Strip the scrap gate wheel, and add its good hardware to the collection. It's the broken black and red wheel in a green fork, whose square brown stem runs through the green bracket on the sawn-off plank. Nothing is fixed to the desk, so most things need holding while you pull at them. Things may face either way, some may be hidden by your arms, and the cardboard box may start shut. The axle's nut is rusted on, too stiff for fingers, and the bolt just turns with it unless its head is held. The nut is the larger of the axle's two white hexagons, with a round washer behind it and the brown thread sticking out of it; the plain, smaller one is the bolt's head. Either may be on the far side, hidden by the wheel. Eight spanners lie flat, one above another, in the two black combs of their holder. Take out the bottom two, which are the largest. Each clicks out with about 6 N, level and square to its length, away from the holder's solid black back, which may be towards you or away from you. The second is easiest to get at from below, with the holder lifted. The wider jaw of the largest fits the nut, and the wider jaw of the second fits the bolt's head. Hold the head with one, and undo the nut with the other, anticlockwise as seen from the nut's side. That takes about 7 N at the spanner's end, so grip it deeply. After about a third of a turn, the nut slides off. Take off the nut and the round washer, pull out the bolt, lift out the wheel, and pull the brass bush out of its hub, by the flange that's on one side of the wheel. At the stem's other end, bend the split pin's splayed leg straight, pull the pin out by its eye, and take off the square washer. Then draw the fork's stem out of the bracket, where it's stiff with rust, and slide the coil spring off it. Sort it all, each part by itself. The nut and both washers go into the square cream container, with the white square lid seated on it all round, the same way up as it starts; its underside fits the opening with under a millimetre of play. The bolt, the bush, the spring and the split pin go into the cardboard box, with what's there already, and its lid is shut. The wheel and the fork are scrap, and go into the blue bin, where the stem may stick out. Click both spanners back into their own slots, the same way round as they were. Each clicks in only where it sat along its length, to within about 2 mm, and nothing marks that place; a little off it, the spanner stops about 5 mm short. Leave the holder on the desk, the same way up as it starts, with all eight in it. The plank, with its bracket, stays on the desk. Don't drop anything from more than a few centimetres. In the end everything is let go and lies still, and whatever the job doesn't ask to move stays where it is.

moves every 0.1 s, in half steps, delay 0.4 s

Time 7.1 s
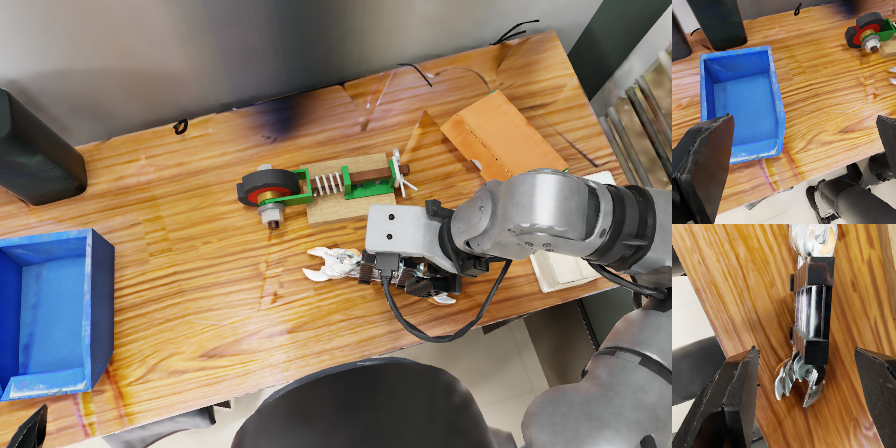C572 R520652287469595499510504599053e573607278 L431615250512559580599494489080e443612186

R494488515505502503500
R493488512505502503500
R493488511
R493488512505500503500
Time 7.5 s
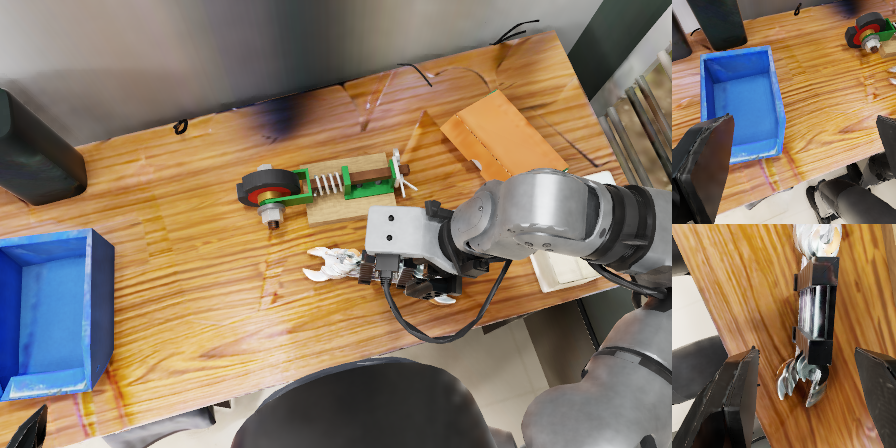C572 R520652286469595498510505599053e573607278 L431615250512559580599494489080e443612186

R493488511
R493488512505500503500
R492488514507502504500
R493488512505502503500
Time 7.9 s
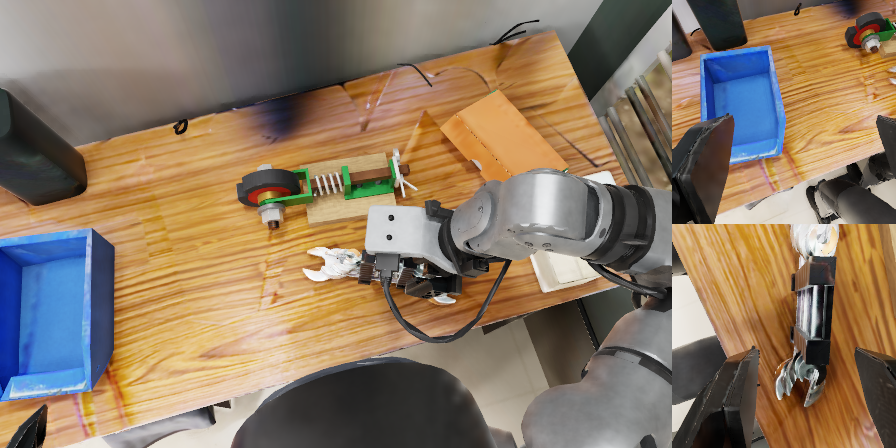C572 R520652287469595499510504599053e573607278 L431615250512559580599494489080e443612186

R493488511505502503500
R493488511
R493488511
R491486510
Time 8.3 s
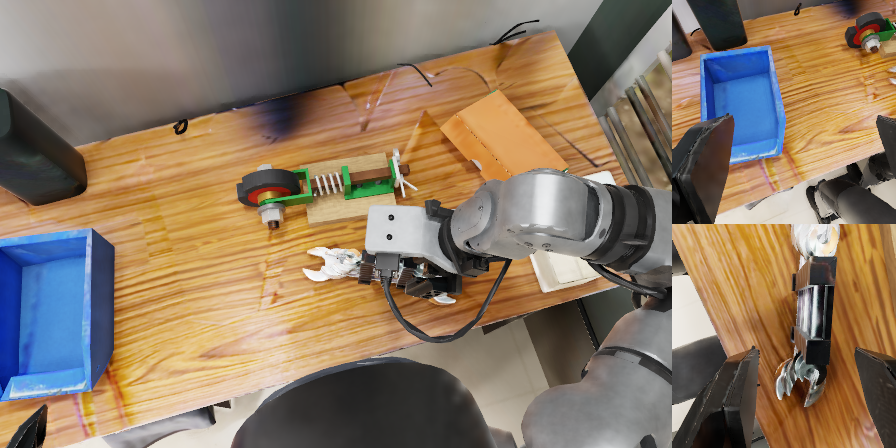C572 R520652287469595499510504599053e573607278 L431615250512559580599494489080e443612186

R491492512505500503500
R491496512
R490500516505502505500
R490502514505502505500e502484499
